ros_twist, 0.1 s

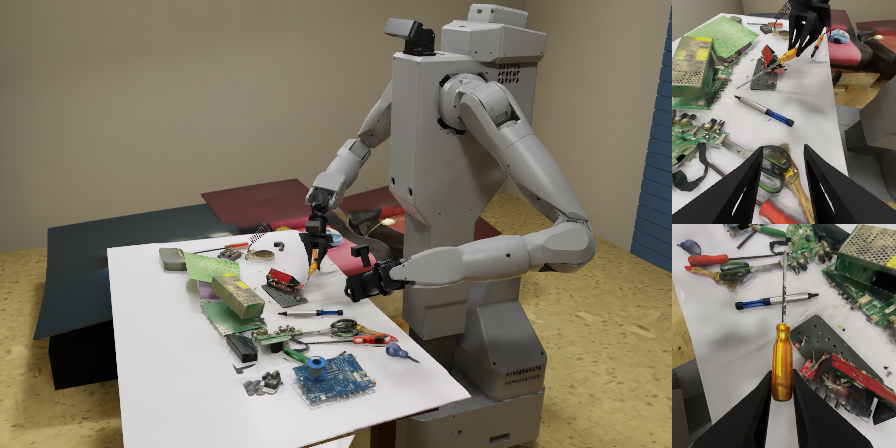R 403 -45 90, 31 62 -72, 88 -47 -2, 22. L 385 233 127, 14 -83 -53, -99 -17 0, 43. Camera 991 1686 888, -33 -88 -34, -93 36 0

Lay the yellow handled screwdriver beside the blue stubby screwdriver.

right_twist: {linear: {x: -0.033, y: 0.084, z: 0.025}, angular: {x: -0.10, y: 0.07, z: 0.66}}
right_gripper: {position: 0.008}
left_twist: {linear: {x: 0.004, y: -0.140, z: 0.039}, angular: {x: 0.01, y: 0.03, z: -0.29}}
left_gripper: {position: 0.044}
